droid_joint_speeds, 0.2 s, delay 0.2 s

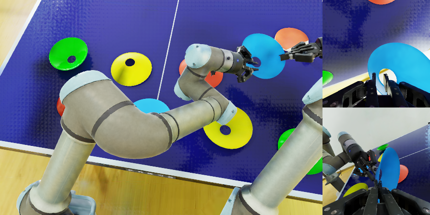R joints 51 -47 59 -41 -45 49, 633 -398 218, -4 94 -33, 89 -12 -44, 2. L joints 43 -48 84 -181 -109 46, 619 -297 179, 29 -78 -56, 90 2 44, 20. Camera -3 24 1023, 47 3 -88, 1 -100 -3

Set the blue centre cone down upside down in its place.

[0.00, 0.00, 0.00, 0.00, 0.00, 0.00, 1.00, -0.02, 0.10, -0.11, 0.01, 0.02, -0.01, 0.78]
